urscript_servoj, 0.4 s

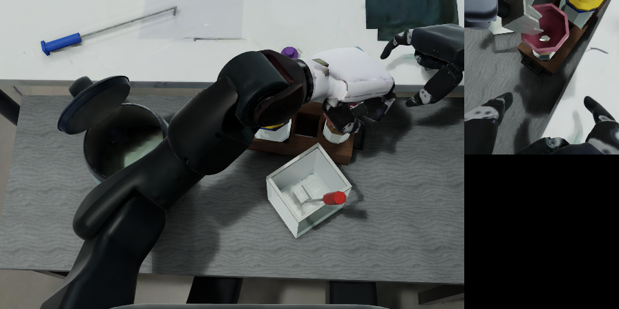R joints -82 -51 111 14 41 -6 -4, 519 -170 74, -19 40 -90, 89 46 2, 73, tips -1 87 171, -5 176 179, -10 98 117, -31 99 119, -48 100 120. L joints -59 4 -35 13 38 3 -55, 439 -120 108, -25 -17 -95, 53 -85 1, 12, tips -7 114 157, -7 155 165, 8 110 110, 33 113 109, 41 115 111. Camera 148 -3 849, 31 9 -95, 5 -100 -8
servoj([-1.4298, -0.8895, 1.9433, 0.2513, 0.7145, -0.1046, -0.0708]) # right
rq_move(45) # right
set_thumb([-0.001, 0.087, 0.171]) # right
set_index([-0.005, 0.176, 0.179]) # right
set_middle([-0.010, 0.098, 0.117]) # right
set_ring([-0.031, 0.099, 0.119]) # right
set_little([-0.048, 0.100, 0.120]) # right
servoj([-1.0229, 0.0709, -0.6111, 0.2243, 0.6643, 0.0476, -0.9630]) # left
rq_move(220) # left
set_thumb([-0.007, 0.114, 0.157]) # left
set_index([-0.007, 0.155, 0.165]) # left
set_middle([0.008, 0.110, 0.110]) # left
set_ring([0.033, 0.113, 0.109]) # left
set_little([0.041, 0.115, 0.111]) # left

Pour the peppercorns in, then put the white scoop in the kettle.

servoj([-1.4390, -0.8798, 1.9473, 0.2445, 0.6460, -0.1154, -0.0722]) # right
rq_move(31) # right
set_index([-0.005, 0.175, 0.179]) # right
servoj([-1.0242, 0.1304, -0.6190, 0.0875, 0.6805, 0.0701, -1.0115]) # left
rq_move(255) # left
